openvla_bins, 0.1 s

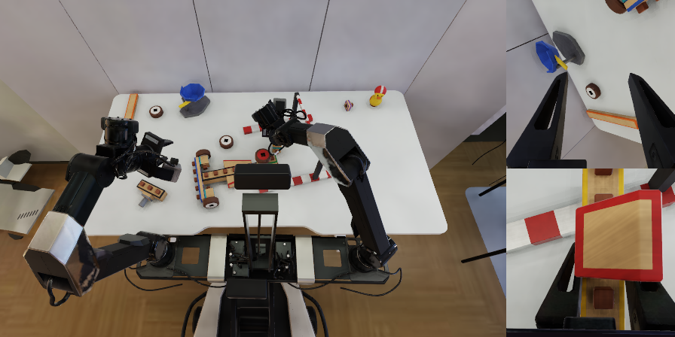R 90 -150 992, 8 -29 95, 100 6 -6, 31. L -240 -49 761, 32 -20 93, -40 86 32, 48. Camera 859, -2 -47 -88

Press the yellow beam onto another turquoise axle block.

129 129 129 128 129 128 0 128 128 128 128 128 128 129
